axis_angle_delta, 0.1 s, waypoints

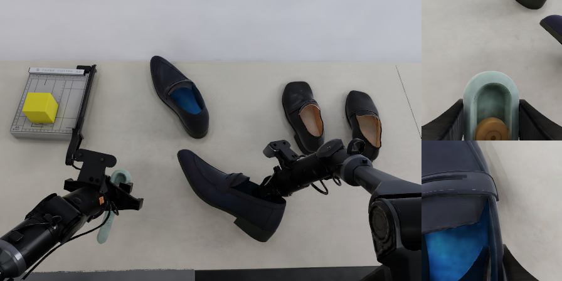R 257 -155 70, -6 64 -76, 40 -68 -61, 7. L 258 173 145, 55 -21 -81, -31 -95 4, 42. Camera -11 3 859, 47 -5 -88, -4 -100 4

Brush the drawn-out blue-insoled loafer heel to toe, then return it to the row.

right position: 0.5 -0.4 3.5; rotation: -0.52 -0.58 -0.63 7.7; gripper: 0.0
left position: 0.0 0.0 0.0; rotation: 0.45 -0.60 -0.67 0.7; gripper: 0.0
